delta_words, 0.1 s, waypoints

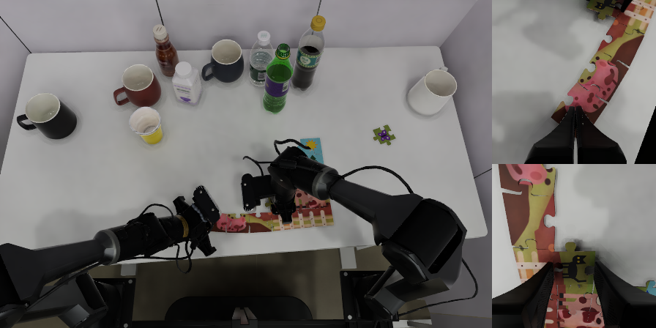R 93 830 217, 1 100 -4, -12 4 99, 44. L -68 834 166, 45 85 28, 55 -1 -84, 0. Camera 848, 2 94 35, 100 -2 0

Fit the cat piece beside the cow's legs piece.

R up 5 away 1 tipaway 0 close 11 L left 10 down 10 near 6 tipnear 2 ccw 1 tipleft 2
